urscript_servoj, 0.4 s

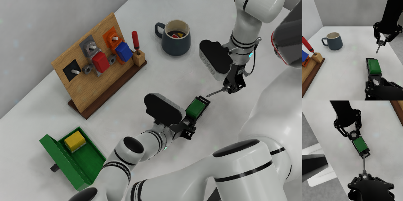R joints 54 89 34 110 61 -82 -159, 209 -126 107, 0 -1 -100, 91 -41 0, 20. L joints -37 -85 -19 -84 59 -18 82, 239 20 63, 7 -70 -71, -100 -10 0, 32. Camera -31 463 1079, 33 -37 -87, -75 -66 0
servoj([0.9445, 1.5500, 0.5983, 1.9183, 1.0719, -1.4389, -2.7721]) # right
rq_move(173) # right
servoj([-0.6494, -1.4865, -0.3293, -1.4592, 1.0344, -0.3186, 1.4320]) # left
rq_move(124) # left

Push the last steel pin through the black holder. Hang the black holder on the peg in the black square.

servoj([0.9789, 1.6195, 0.6563, 1.9647, 1.0670, -1.5397, -2.4605]) # right
rq_move(219) # right
servoj([-0.6958, -1.5361, -0.4316, -1.3161, 0.9857, -0.4870, 1.5103]) # left
rq_move(174) # left
